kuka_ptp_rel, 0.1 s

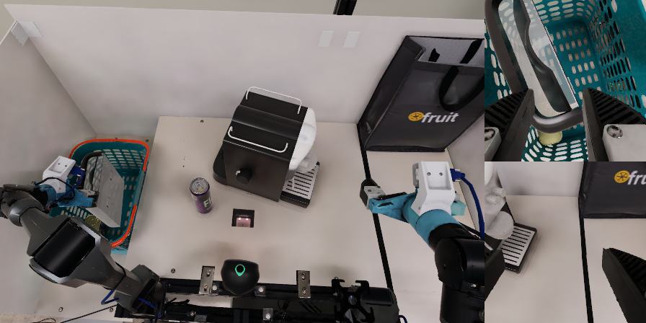R joints -3 41 -68 0 70 -3, 206 -291 493, 79 -2 -62, 1 -100 5, 93. L joints 59 92 -62 -34 59 93, 256 506 258, 49 -11 -86, -26 -97 -3, 43. Camera -93 28 1072, 51 2 -86, 5 -100 1

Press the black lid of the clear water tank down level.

L: PTP_REL {A1 0.04, A2 0.07, A3 -0.09, A4 0.01, A5 0.14, A6 0.01}
L: GRIP(41.5)
